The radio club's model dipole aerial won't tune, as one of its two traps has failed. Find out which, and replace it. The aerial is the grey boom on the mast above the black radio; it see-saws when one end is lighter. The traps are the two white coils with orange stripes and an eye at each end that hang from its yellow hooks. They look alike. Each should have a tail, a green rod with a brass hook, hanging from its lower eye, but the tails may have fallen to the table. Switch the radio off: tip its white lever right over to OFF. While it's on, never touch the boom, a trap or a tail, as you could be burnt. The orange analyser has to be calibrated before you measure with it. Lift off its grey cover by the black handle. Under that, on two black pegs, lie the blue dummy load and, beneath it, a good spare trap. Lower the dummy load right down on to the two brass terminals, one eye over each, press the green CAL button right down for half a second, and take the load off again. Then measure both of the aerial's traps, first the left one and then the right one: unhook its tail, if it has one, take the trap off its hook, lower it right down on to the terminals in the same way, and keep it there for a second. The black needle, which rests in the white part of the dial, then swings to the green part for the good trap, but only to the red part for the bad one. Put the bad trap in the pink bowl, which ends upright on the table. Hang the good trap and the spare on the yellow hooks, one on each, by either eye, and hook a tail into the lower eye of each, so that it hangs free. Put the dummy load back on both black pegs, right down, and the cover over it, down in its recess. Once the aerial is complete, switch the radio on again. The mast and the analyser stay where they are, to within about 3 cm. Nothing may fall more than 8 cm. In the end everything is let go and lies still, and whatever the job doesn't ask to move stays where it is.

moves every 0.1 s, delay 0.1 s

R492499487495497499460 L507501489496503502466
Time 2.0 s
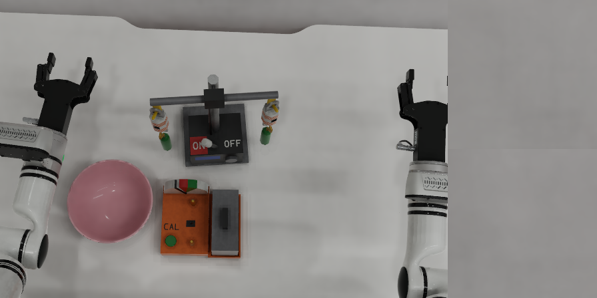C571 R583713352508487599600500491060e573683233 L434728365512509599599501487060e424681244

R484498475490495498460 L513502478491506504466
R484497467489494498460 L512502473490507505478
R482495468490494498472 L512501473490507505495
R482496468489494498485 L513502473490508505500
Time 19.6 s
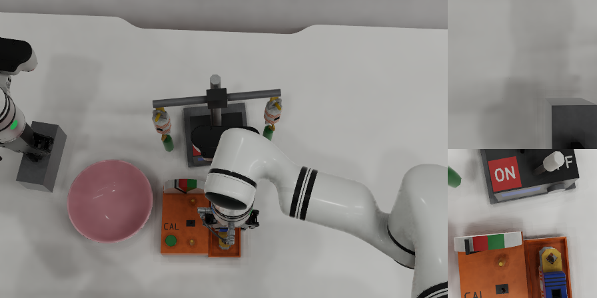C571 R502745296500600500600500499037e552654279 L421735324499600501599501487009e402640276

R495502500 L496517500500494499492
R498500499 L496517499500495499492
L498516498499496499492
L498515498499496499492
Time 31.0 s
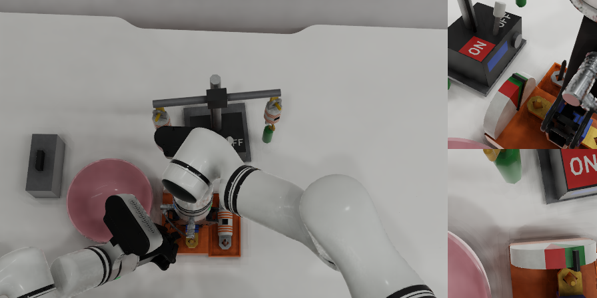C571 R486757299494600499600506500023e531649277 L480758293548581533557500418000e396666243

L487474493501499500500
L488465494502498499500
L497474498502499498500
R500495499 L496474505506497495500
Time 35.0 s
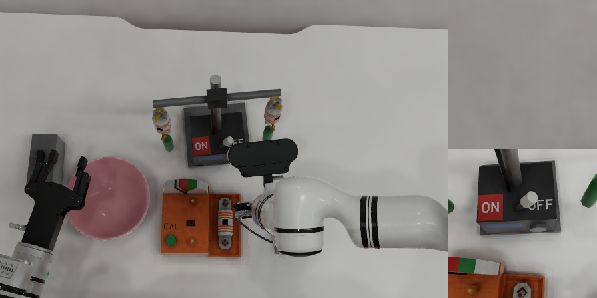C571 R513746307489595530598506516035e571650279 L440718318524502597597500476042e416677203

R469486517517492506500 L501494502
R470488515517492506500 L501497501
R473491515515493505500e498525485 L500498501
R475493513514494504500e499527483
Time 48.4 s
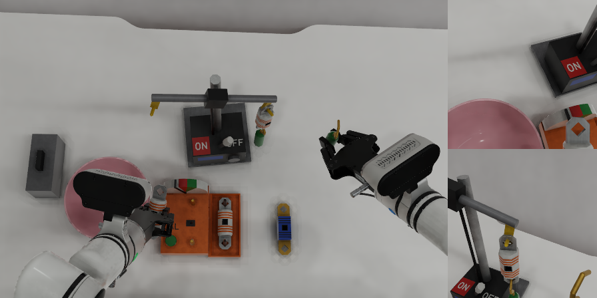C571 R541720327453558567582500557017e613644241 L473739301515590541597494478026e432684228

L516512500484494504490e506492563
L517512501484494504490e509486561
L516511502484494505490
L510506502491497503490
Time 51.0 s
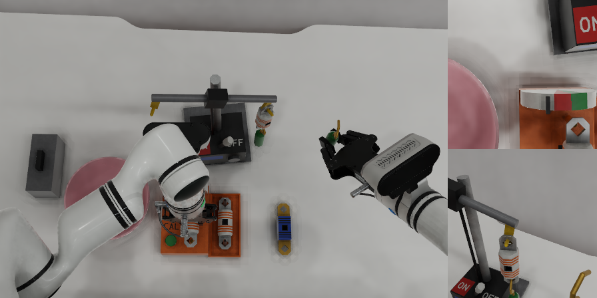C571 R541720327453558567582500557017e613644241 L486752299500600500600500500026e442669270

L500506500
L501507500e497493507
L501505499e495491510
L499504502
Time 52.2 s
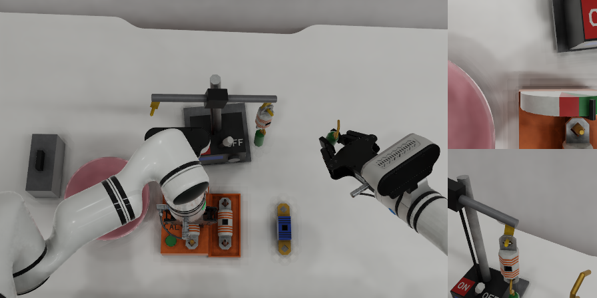C571 R541720327453558567582500557017e613644241 L486757299500600499600500500026e441665274

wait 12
L500493501
L500484501
L501473502504502499490
L503468503509505498490
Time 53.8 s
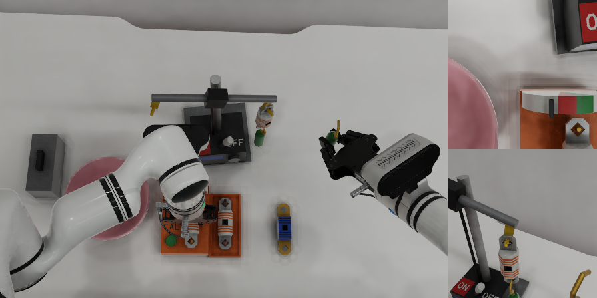C571 R541720327453558567582500557017e613644241 L487751300501600502600499500026e438664275

L504473502513508498490e479492504
L504479502515510498490e480493503
L505480503516511497490
L505480503516511496490
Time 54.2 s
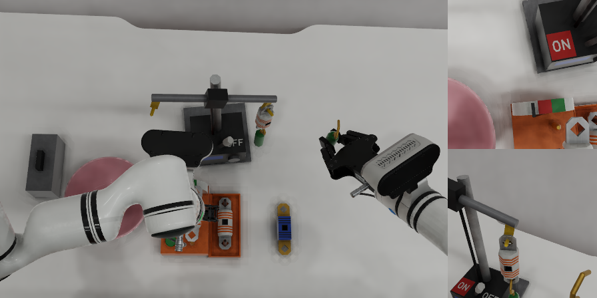C571 R541720327453558567582500557017e613644241 L489741301506597522599496488026e431663276

L503481503516510496490
L502481504517509496490
L501480505517509496490
L500479505516509495490
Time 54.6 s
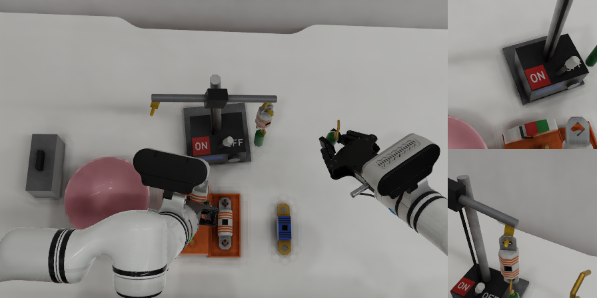C571 R541720327453558567582500557017e613644241 L490733303517588543596495473026e423663273

L498479506516508495490
L496479506516507494490
L495479507516507494490
L493479508517506494490
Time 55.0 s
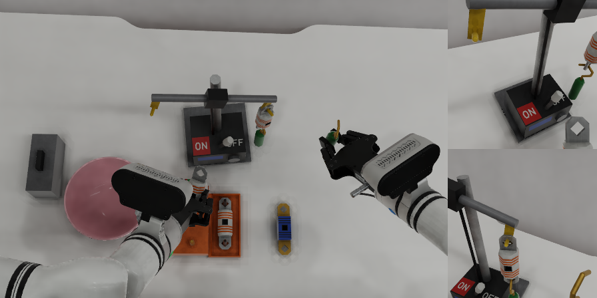C571 R541720327453558567582500557017e613644241 L489724307530574561592495461026e412663267

L492480509517504494490
L490482509516503494490e471508458
L489485510516501495490e476513450
L486489511515498495490
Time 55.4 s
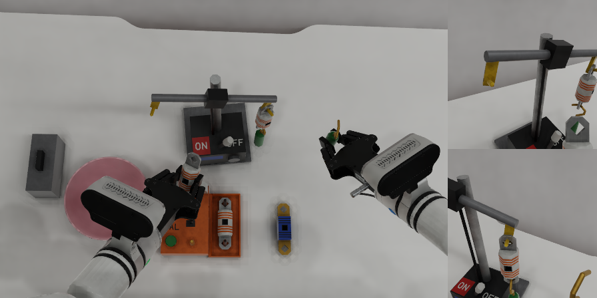C571 R541720327453558567582500557017e613644241 L486715312540553575589496455026e402665254

L487491512515496496490
L486492514516495497490e501516454
L487494514516493496490e510521451
L484497515514490496490
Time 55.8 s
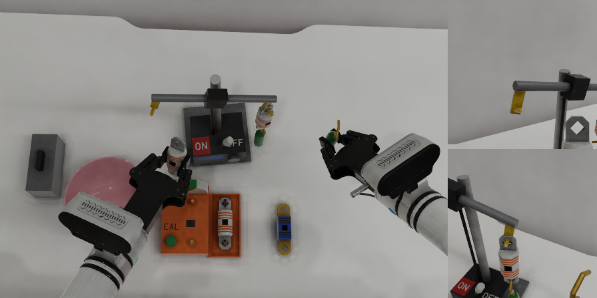C571 R541720327453558567582500557017e613644241 L481711318537531588592499461026e400671239

L487498514513491497490
L489497513512492498490e521515481
L490498511510493499490e520513483
L494500505505496499490
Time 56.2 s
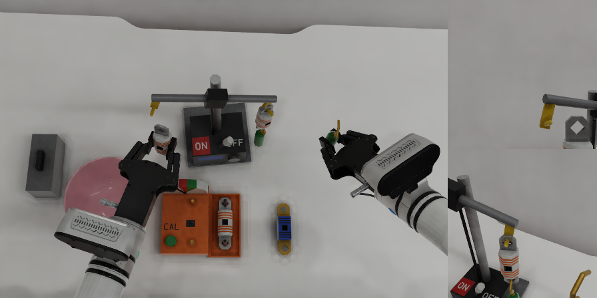C571 R541720327453558567582500557017e613644241 L477709324528514595596499472026e407677230

L496499504504497500490
L495497506506496499490
L495498507506496499490
L496497506506497499490e513506496
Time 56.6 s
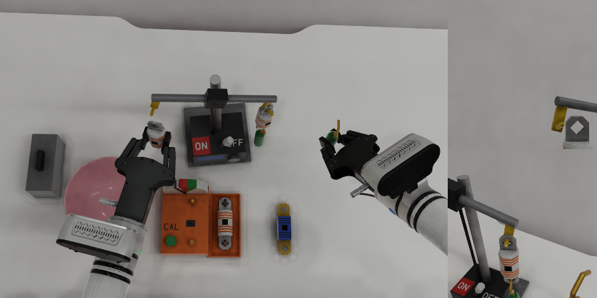C571 R541720327453558567582500557017e613644241 L475709326523507597597500477026e411679229

L496496506506497499490e513506496
L495499505504496499490
L497499503503497499490
L500498502
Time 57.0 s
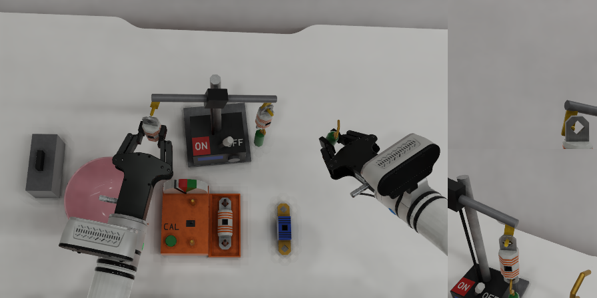C571 R541720327453558567582500557017e613644241 L473709328519501598598499481026e415681228

L500498501
L500498500
L500498500
L500498500
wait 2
L501502502498501500490
L502505504497501501490
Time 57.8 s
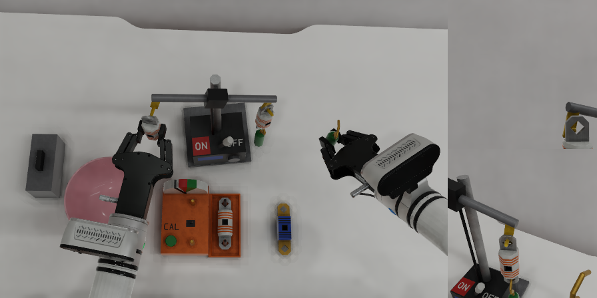C571 R541720327453558567582500557017e613644241 L474709328520501598598499480026e416681229

L501506508
L501505509
L502506511
L502507513
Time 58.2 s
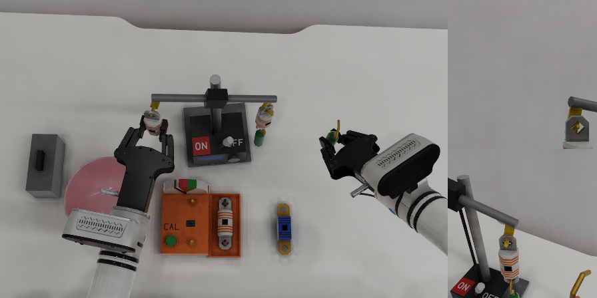C571 R541720327453558567582500557017e613644241 L474711332520502598598500480026e416681231

L502506508
L501505503
R485501497500503500490 L501503501
R471501495500506500490
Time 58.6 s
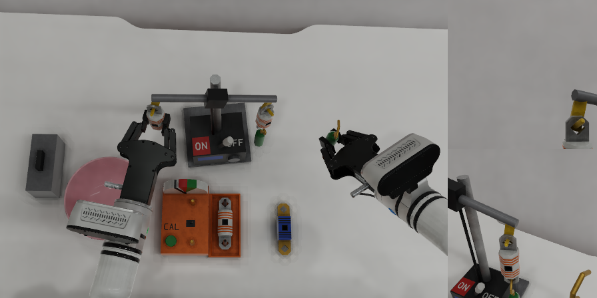C571 R541721328456558569584498555017e612645242 L474713334520503598598500480026e418682233

R458500491499505502490
R472500494500503501490
R473501495500502500490 L500500500500500500517
R469502495500504500490 L500500500500500500517
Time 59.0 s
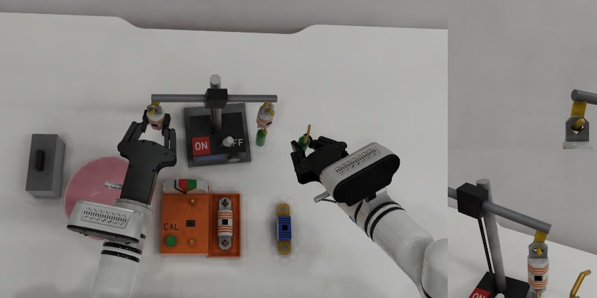C571 R529721326461558571587499549017e606653247 L474713334520503598598500480027e418682233

R459500492500503501490 L500500500500500500514
R472500494
R473501495e482518503
R469503495500499500490e477520504
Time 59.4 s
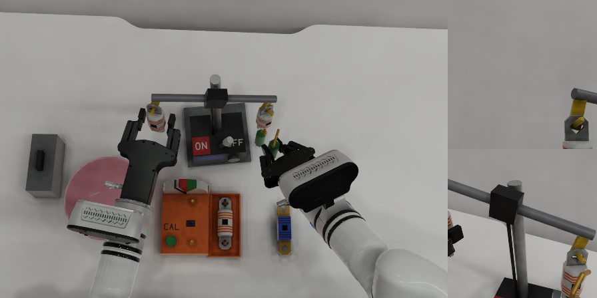C571 R517722324463558572588498547017e597662251 L474713334520503598598500480041e418682233

R466502494
R467503495499497501490 L498500490
R465505495500495500490 L495501479
R474503496500496500490 L494502483
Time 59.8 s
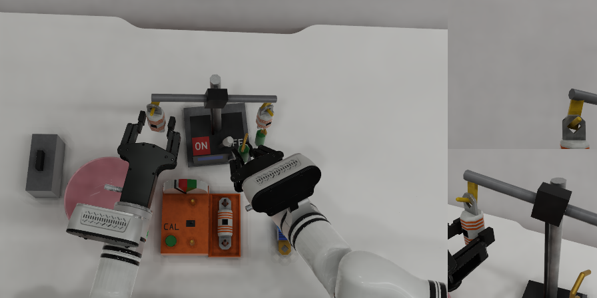C571 R503723323459558570586500550017e589667254 L474713330520502598598500480041e416681231

R476503497500497500490 L491503486498501500495
R472505497500496500490 L489503485498503500495
R467505496500496500490 L485507486497505501500
R470505498e474512501 L484508490496506502500
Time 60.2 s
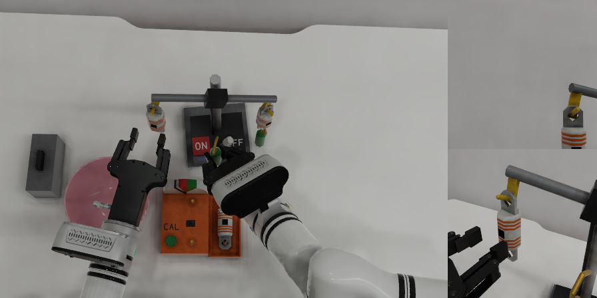C571 R493725322456558568584500554017e581670257 L470714325524505597597499476037e410679228

R473505498e476511499 L484508492496505502500
R475505499 L485508493497505502500e482489491
R478504501 L486507494497505502500e485489491
R479503502500501501490 L485507495497504502500
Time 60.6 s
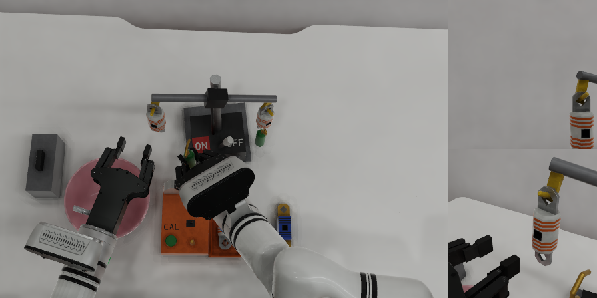C571 R483728322456559568584500555017e572674258 L464717322532510594595500468037e402674227

R482504502 L488506496497504501500
R483504502500502500490 L490506497497504501500
R484503502 L491504497498504501500
R484502501500502500490e481497508 L491504497498504502500e490491497
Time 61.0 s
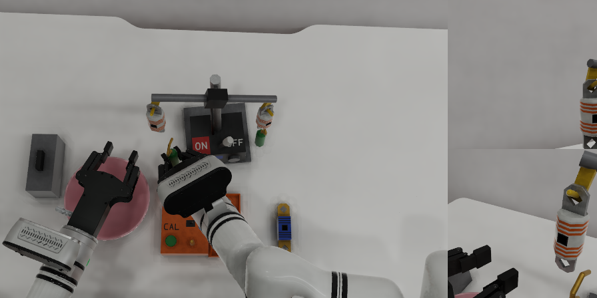C571 R476729323457559569585500553017e564675259 L459719321536514592593499464037e397669227

R488503503e485494510 L490505497498504502500e491491496
R489503503 L488507497497504501500
R493505504 L492505498498502502500
R494505504 L497501499
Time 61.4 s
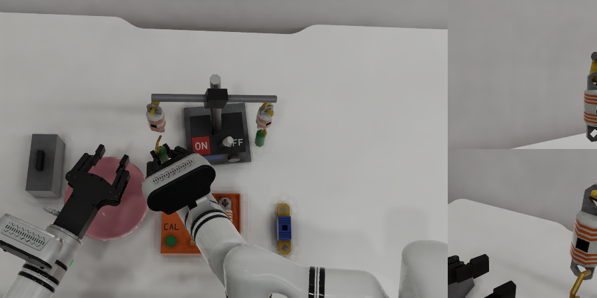C571 R473731325459559570586500551017e559674262 L456721320540517590591500459037e393667228

R497503503e495493509
R497502503e495492511
R498503505 Le502502492
R499502504 Le502502492
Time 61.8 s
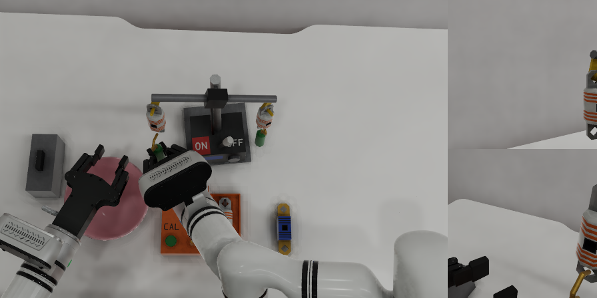C571 R472733327459559570586500551017e558672264 L456721320541517590591501459037e393666227

R498502503
R496502503
R497502502e495495506
R498500500e496495506
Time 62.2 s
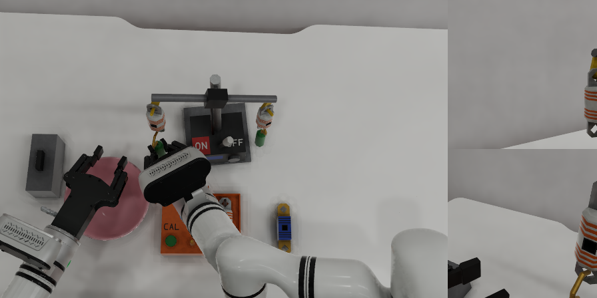C571 R471734328458559570586501551017e557672265 L456721320540518590591500459037e393666226

hold
hold
hold
hold
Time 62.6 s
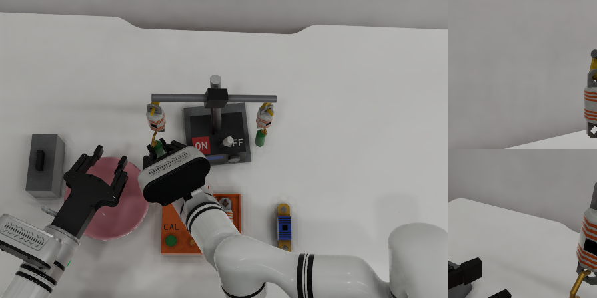C571 R471733328458559570586500551017e556671266 L456721320540518590591500459037e393666226

R499502501
R500505503
R500506505
R500506506
R501507510
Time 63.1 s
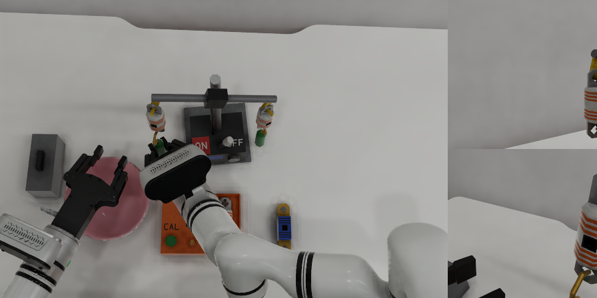C571 R472736330459559569586500551017e556670266 L456721320540518590591500459037e393666226

R502508512
R501505508e496495505
R500506503e496497503
R501508501
